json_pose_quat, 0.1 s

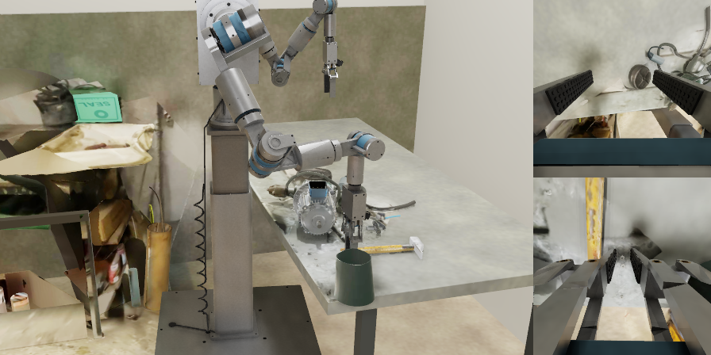R 328 -395 20, 0 0 -100, 17 -99 -1, 24. L 411 401 324, 3 -2 -100, 2 -100 2, 93. Base. Camera -76 -1976 857, 9 93 -34, 100 -10 0
{"right": {"position": [0.328, -0.395, 0.020], "rotation": [0.002, -0.996, -0.085, 0.001], "gripper": 0.024}, "left": {"position": [0.411, 0.401, 0.324], "rotation": [0.011, 1.000, 0.012, 0.014], "gripper": 0.093}, "base": [0.000, 0.000, 0.000]}

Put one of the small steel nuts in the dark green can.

{"right": {"position": [0.328, -0.395, 0.016], "gripper": 0.021}}
